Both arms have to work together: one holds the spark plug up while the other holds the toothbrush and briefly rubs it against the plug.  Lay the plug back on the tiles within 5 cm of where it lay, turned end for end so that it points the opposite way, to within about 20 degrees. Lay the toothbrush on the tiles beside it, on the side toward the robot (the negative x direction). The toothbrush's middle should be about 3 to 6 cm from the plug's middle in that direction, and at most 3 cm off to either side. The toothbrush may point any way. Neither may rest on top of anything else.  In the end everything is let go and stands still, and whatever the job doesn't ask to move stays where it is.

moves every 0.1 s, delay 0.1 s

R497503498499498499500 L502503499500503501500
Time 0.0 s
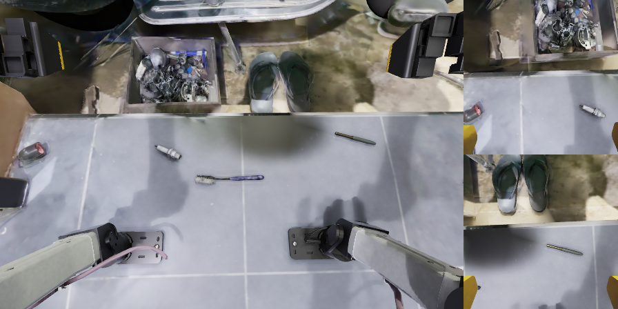C573 R574566302500588548600501498094 L427567304499588547600500502094

R494507497499495499500 L504506499499506502500
R485515492498489497500 L508514498498514504500
R476520488498483495500 L513519497498522506500
R467523484498477493492 L520525495498531508492
R465527482498474492492 L524526494499537509492
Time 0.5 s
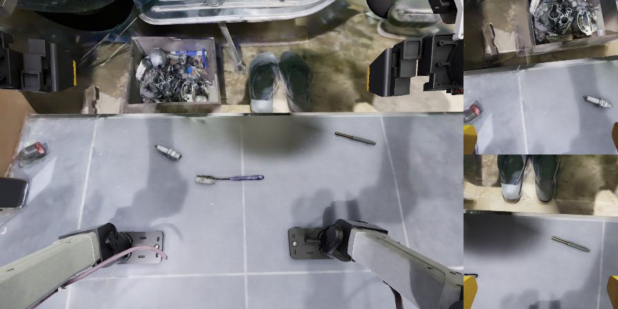C573 R568574300496591542599500510092 L428575303502591540600502490092

R464531482497472492492 L526527494499541509492
R465532482497472492500 L526529494499542509500
R465532482497471491494 L526530495498543509494
R465532482497471491500 L526530494498543509495
R465532483497472492494 L525529495499543508493
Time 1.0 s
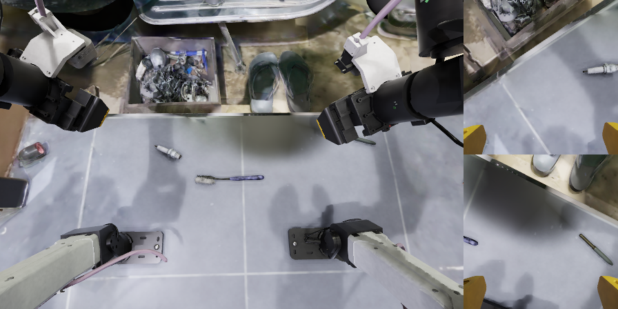C573 R552589291490595530587494549080 L437591299509595529583509445080

R466533483497472492500 L525531495498543508495
R466533483497473492494 L525532495498543508494
R465534483496473492500 L524534495497543509500
R465535483495473492494 L522536495496542509494
R465537483494472492500 L520536495496542510495
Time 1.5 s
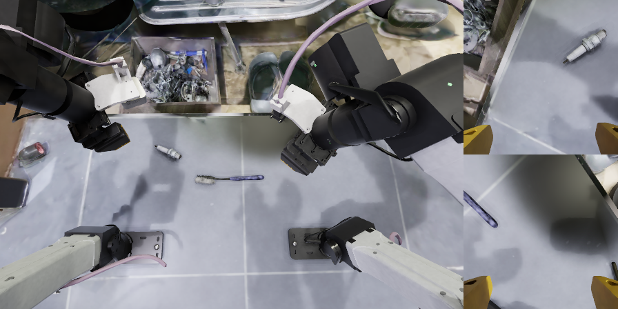C573 R536605283489598518560492580070 L447605296513598517543510410070

R465537483495472492494 L520537495496541510493
R465537483495472493495 L520537494495541510495
R466537482495473493494 L519536494495541510494
R466536483494473493500 L518535495496540510500
R470531485495476493500 L515530496497535508500
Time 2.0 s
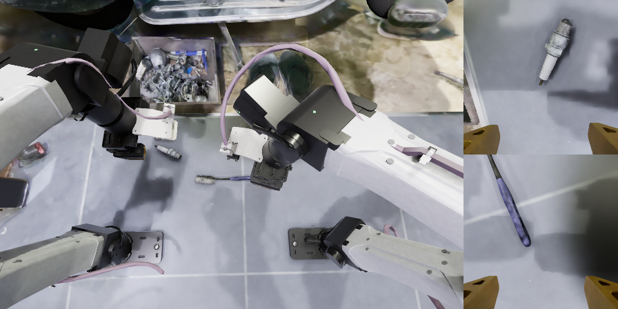C573 R521621276495600505524496597061 L455621293507600503493504400060

R475526487496479494500 L512526496497531507500
R481516492498485497500 L508518498498523505500
R485510496499489499500 L506512499499517504500
R489503500501494501500 L504506500500511502500
R491500502501496501500 L503503501500507501500
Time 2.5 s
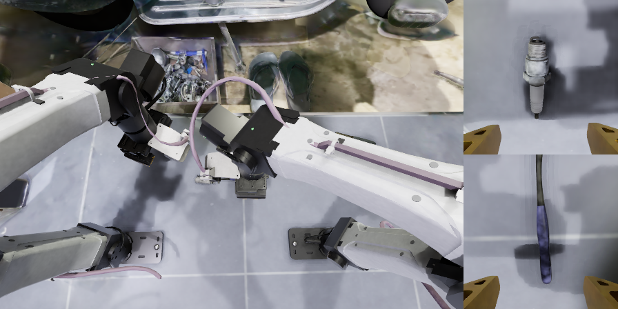C573 R514631271502600498501502600060 L459629291500600498463498407059

R493498503502498502500 L502502501500505501500
R493498503 L503502501500504500500
R493497503 L503501501501503500500
R494497502 L503501501501503500500
R495497502 L502501501
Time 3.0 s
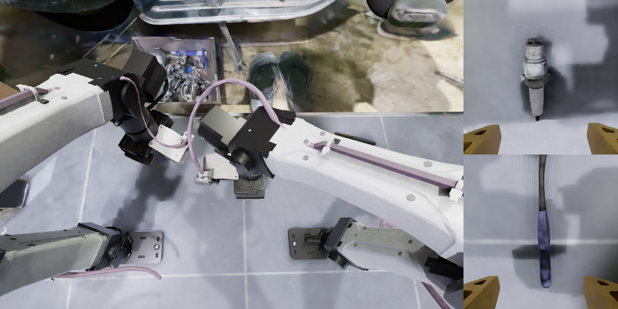C573 R513631271502600499499501600060 L459630291499600498459498409059

R495498502
R496498502
R497497502
R498498502
hold
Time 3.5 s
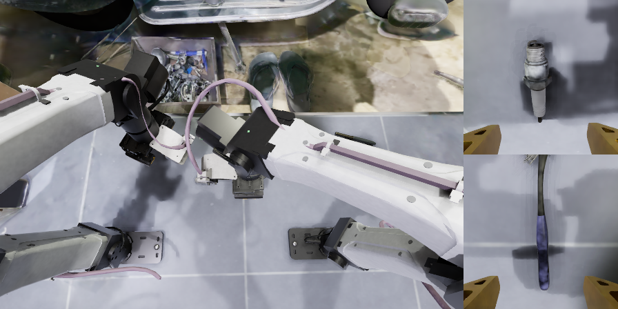C573 R512631271501600500499500600060 L460630291499600498458498409059

hold
hold
R499505500500500500494 L500504501500499500494
R499509500500499500494 L501509502500499500494
R499517499499499499492 L500514501499498500491
R502521496498498498494 L500515501499498500494
